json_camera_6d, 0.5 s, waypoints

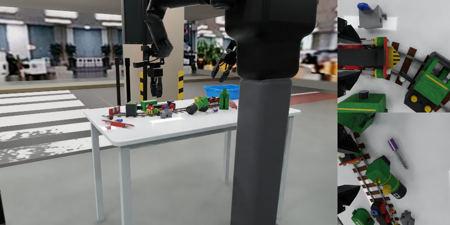R 285 -196 1471, -47 86 18, -84 -38 -39, 53. L -74 -97 1419, 2 97 25, -54 -20 82, 45. Camera 344, 0 -97 -23
{"right": {"position": [0.285, -0.196, 1.471], "rotation": [0.270, 0.333, -0.903, -0.841, -0.375, -0.390], "gripper": 0.053}, "left": {"position": [-0.074, -0.097, 1.419], "rotation": [-0.844, 0.151, -0.515, -0.536, -0.195, 0.821], "gripper": 0.045}}

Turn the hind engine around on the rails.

{"right": {"position": [0.283, -0.199, 1.482], "rotation": [0.352, 0.365, -0.862, -0.820, -0.324, -0.472], "gripper": 0.054}, "left": {"position": [-0.074, -0.097, 1.419], "rotation": [-0.843, 0.150, -0.516, -0.537, -0.194, 0.821], "gripper": 0.046}}
